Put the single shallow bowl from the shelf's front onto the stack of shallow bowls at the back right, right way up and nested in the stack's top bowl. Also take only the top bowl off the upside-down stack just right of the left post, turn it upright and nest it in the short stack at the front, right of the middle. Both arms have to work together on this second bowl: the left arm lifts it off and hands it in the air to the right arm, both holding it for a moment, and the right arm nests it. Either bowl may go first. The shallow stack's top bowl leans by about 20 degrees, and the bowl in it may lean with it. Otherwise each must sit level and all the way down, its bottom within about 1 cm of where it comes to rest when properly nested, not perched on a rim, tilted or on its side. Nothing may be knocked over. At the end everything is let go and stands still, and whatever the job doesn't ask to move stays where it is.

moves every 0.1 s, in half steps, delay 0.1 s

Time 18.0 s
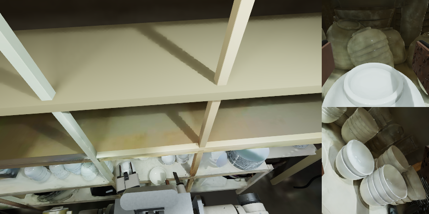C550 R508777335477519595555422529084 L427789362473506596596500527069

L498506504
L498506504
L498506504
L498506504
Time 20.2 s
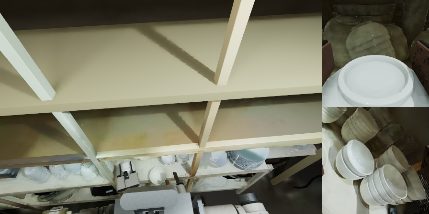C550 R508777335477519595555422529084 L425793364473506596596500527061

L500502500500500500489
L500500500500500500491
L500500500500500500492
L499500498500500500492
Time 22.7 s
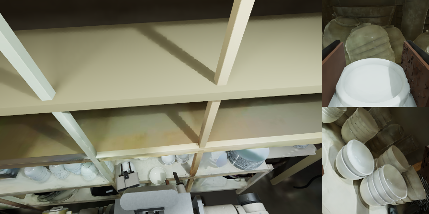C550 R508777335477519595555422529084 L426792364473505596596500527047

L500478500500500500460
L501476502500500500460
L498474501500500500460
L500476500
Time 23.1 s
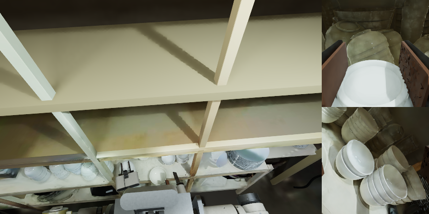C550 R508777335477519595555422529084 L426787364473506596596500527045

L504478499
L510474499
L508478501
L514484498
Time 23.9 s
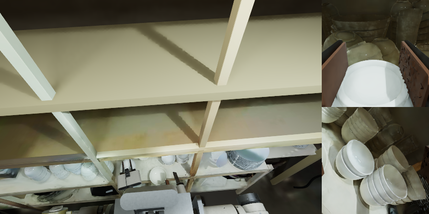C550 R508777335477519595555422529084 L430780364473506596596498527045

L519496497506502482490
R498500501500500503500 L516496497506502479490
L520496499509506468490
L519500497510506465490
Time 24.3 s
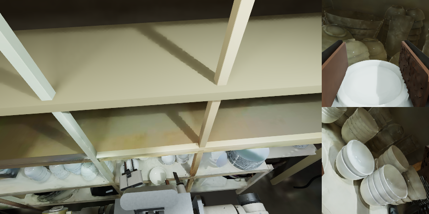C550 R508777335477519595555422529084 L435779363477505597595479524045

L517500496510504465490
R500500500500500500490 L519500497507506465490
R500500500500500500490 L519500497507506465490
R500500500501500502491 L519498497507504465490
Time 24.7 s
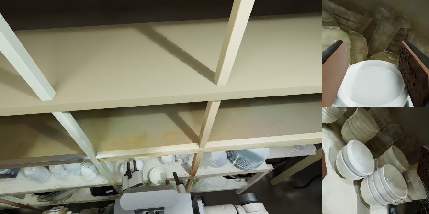C550 R508777335477519595555422529077 L439779363482505598586452518045

R500500500501500502493 L519500497507506465490
R500500500498500501491 L519502497505506464490
R499500498500498500492 L519500497505506464490
R500500500500498500491 L517500498507506465490
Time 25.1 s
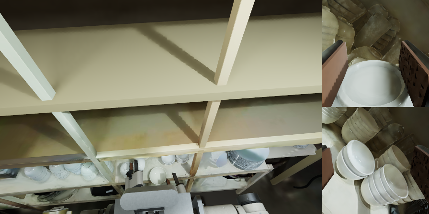C550 R507777335477519595556422529065 L444779362488504599570429512044

R500500500500500500493 L517502498504506465490
R489496499497496515491 L519502497504506465490
R479492497495492531492 L519502497504504465490
R479490497496490532491 L519504497503506463490
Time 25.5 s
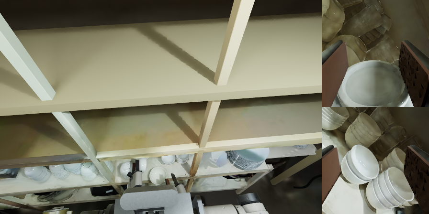C550 R505777335473518594562428532054 L447779362493503600548412506044

R479490497495490534493 L519502497503506463490
R479492500495490534491 L516502497501506465490
R477490501496490532492 L519502497501506465490
R480490501496490532493 L517502498501506465490
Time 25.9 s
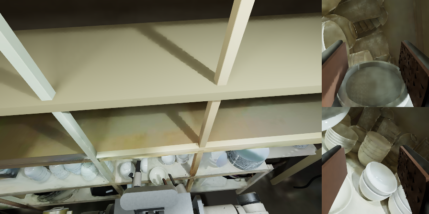C550 R500774334462513591576449539042 L452780361499503600521402503044

R479490503496490532494 L519502497500506463490
R479490503496490532500 L517502498500506463490
R479490503495490534500 L517502498501506465490
R478492506496490532500 L519502497501506465490
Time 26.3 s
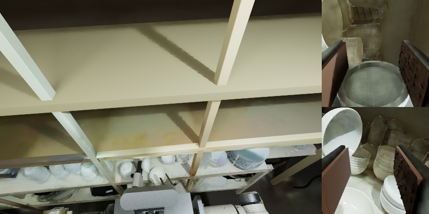C550 R495772335453505588584472547036 L456781361504503600492400503044

R478492506496490532500 L519504497498506464490
R489494502497494518500 L509502498499504480490
R490494504497494515500 L507500499498504483490
R484492503497492524500 L513502499499504474490
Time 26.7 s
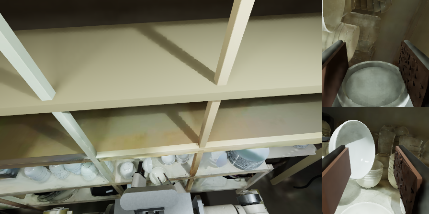C550 R492771335447497585585490552036 L459781360509502600472404504044

R487494503499494520500 L511502498499504477490
R487496503499494517500 L509502498499504480490
R487494503497494518500 L510502499499504480490
R488494505497496518500 L510502499497504481490
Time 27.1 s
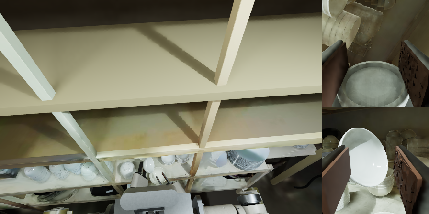C550 R489770336444489582582506557036 L461782360513501599454412507044

R490496504499496514500 L507500499498502486490
R490496501498496513500 L507500499498502486490
R491496502498496513500 L507500499498504486490
R491496502499496511500 L507500499499502487490
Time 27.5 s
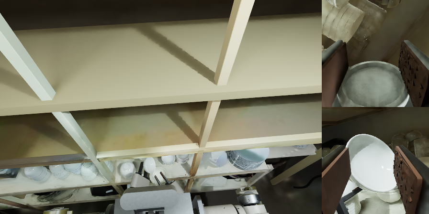C550 R486769337443485581579516559036 L463782359515502599444418510044

R493498501498496510500 L507500499499502487490
R494498502498496510500 L504502499498502489490
R494498502499496508500 L503500500499502490490
R496498501
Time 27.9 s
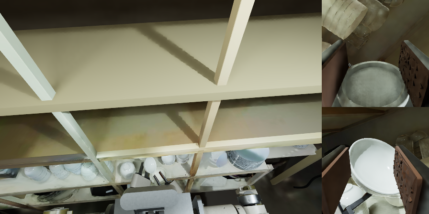C550 R485768337442482580576522561036 L464783359516501599438422511044

R496498501 L503500500499500496490
R496498501 L504500499499500493490
R496498501500500503500 L504500499499502493490
R496500501 L503500500498502494490
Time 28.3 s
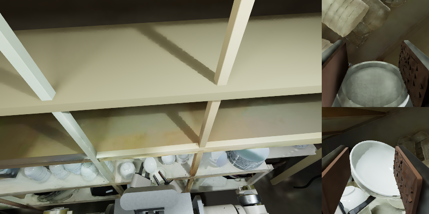C550 R484768337442481579576523561036 L465783359517501599435425512044

R496500501 L503500500499500493490
R496498501 L503500500500502494490
R496498501 L502500499500502494490
R496498501 L504498499499500493490
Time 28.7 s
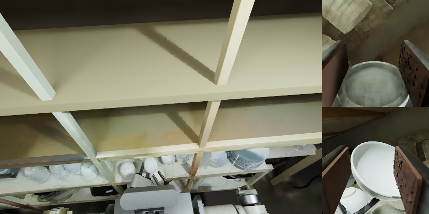C550 R483767338442480579576524561036 L466783359519501598431428514044

R496498501 L504500499498500494490
R496498501 L503500500499502493490
L503500500499502493490
R497500500
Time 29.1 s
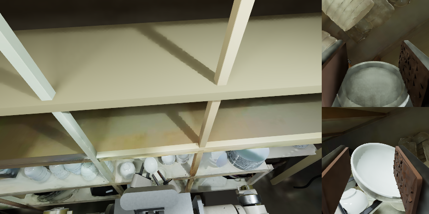C550 R483767338443480579576524561036 L466783359519501598428432515044

hold
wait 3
R490498506498498501500
R479496513
R475494514497498500500
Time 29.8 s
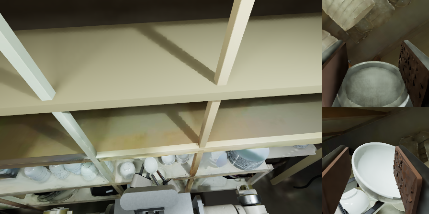C550 R481767339442480579575524561036 L466783359519501598427433515044

R485496507
R488496508
R482498510498498501500
R481496511
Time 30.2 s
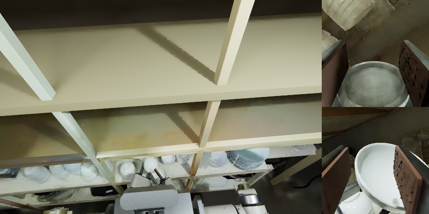C550 R477766341441481579575525562036 L466783359519501598427433515044

R484496509497498500500
R485498507497498500495
R488498510500500500495
R488498508
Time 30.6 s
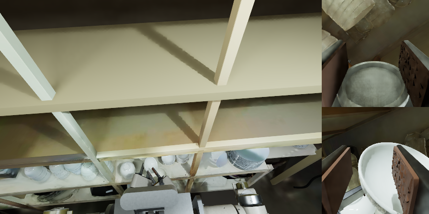C550 R474766343440483578574527562033 L466783359519501598427433515044

R490498506
R490498506
R490498506498498501500
R494500505
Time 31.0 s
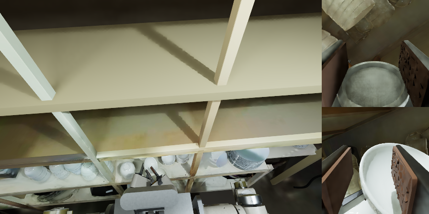C550 R472765345440483578574526562032 L466783359519501598427433515044

R495500504500500500494
R494500505500500500494
R494500505
R495500504
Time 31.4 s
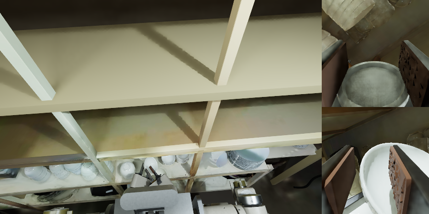C550 R470765346440483578573527563028 L466783359519501598427433515044

R495500504
R495500504
R495500504
R497500503
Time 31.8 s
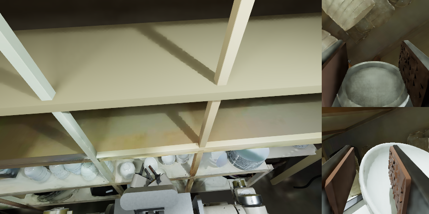C550 R469766347440483578573527563028 L466783359519501598427433515044

R497500503
R495500504
R494500502
R497498503
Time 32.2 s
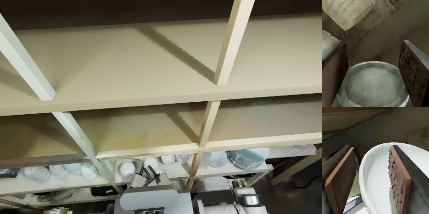C550 R469766347440483578573527563028 L466783359519501598427433515044

R497498503
R497500503
R497500503
R497500503
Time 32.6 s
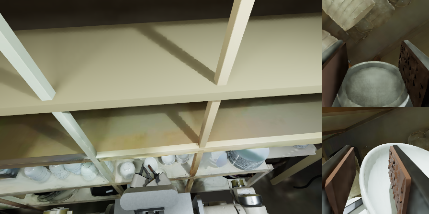C550 R468765348440483578573527563028 L466783359519501598427433515044

hold
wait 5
R500500500500500500493
R500500500500500500493
R500500500500500500495
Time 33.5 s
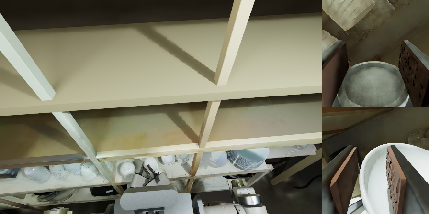C550 R468765348440483578573527563023 L466783359519501598427433515044

hold
hold
hold
R500500500500500500494
R500500500500500500494
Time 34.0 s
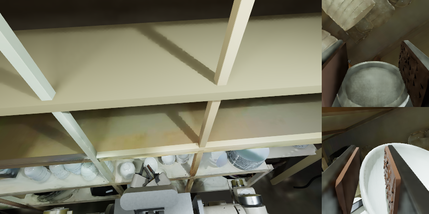C550 R468765348440483578573527563018 L466783359519501598427433515044

hold
hold
R500500500500500500495
R500500500500500500495
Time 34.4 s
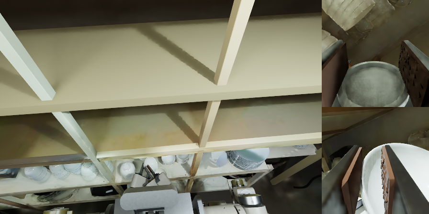C550 R468765348440483578573527563013 L466783359519501598427433515044

hold
hold
hold
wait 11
R500500500500500500490 L500500500502500499524
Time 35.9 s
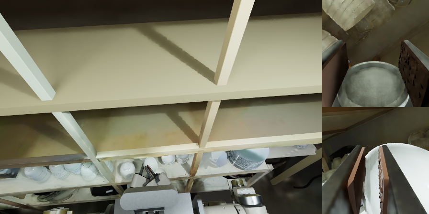C550 R468765348440483578573527563010 L466783359519501598427433515044

R500500500500500500490 L500500500502500499524
R499500498500500500495 L502500499500500500515
R500500500500500500495
R500500500500500500495
